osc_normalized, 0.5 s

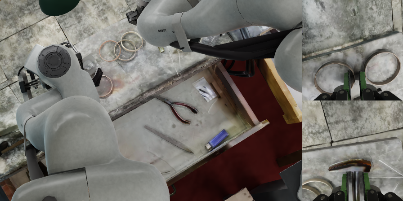R 610 -122 21, 0 0 -100, -16 -99 0, 24. L 570 157 19, 17 0 -99, 97 -18 17, 16. Camera 157 136 1275, 20 -11 -97, -49 -87 0

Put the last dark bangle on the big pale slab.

[-0.244, -0.231, 0.199, -0.007, -0.049, 0.041, 0.46, -0.371, 0.007, 0.089, 0.000, 0.044, 0.051, 0.64]
